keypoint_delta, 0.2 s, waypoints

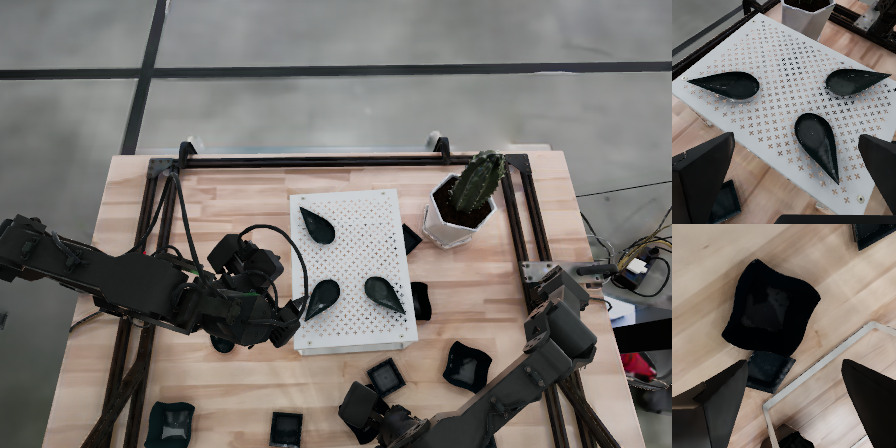R 80 794 -33, -25 94 22, -83 -33 45, 60. L -76 644 171, 58 71 40, 61 -6 -79, 79. Camera 914, 0 92 39, 100 0 0

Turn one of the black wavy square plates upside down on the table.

R510519474494502496498493515 L500500500503500496497500504
